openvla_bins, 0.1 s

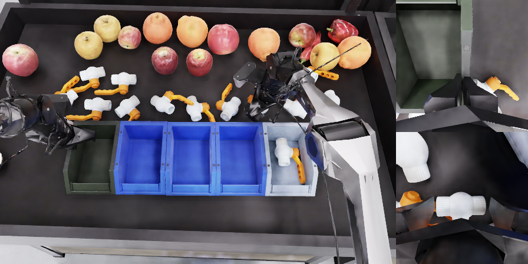R 182 -72 969, -2 35 93, -66 69 -28, 85. L -313 32 855, 1 34 94, -100 0 1, 2. Camera 845, 1 -48 -88

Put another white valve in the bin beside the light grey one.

128 128 127 128 128 128 161 128 128 128 128 128 128 0
